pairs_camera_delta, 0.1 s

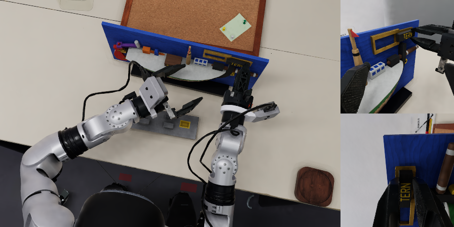R 167 -98 816, 26 -93 26, -1 26 97, 15. L 43 -67 808, 89 -44 13, 46 86 -23, 81. Camera 940, 0 -26 -96

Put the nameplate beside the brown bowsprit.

R: position x=-6 y=-2 z=+1 rotation rx=-0.1 ry=+0.4 rz=-0.5 grip=-15 | L: position x=+0 y=+0 z=+0 grip=+1
